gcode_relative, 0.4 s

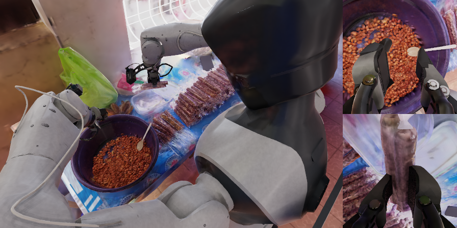R 544 -104 141, 10 -6 -99, 83 -54 12, 18. L 458 214 233, 36 -42 -83, -29 -90 33, 26. Camera -38 334 814, 45 -43 -78, -69 -72 0

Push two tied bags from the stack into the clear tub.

T1 G91 G1 X14.1 Y21.4 Z-37.7 A-0.2 B-0.4 C5.9 S10.4
T2 G91 G1 X10.0 Y38.2 Z9.8 A-2.7 B-2.1 C-1.9 S27.2
